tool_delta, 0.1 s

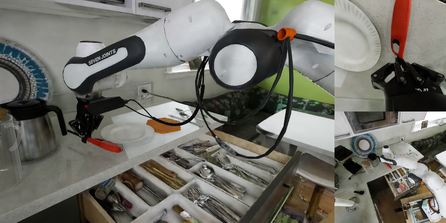R -287 342 687, -15 99 6, -51 -3 -86, 16. Camera 379, 1 31 95, 100 -4 0

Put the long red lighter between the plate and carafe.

R497505517495500501485
